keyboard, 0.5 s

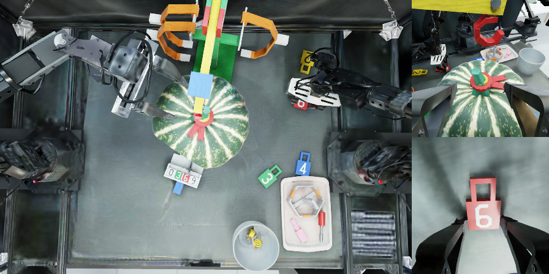R 302 840 182, 0 100 -1, 96 0 -29, 41. L -57 545 124, 83 44 -34, -38 -2 -93, 62. Camera 853, 0 100 9, 100 0 0

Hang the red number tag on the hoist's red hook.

R> a2 r46 w2 i1 j1 x11
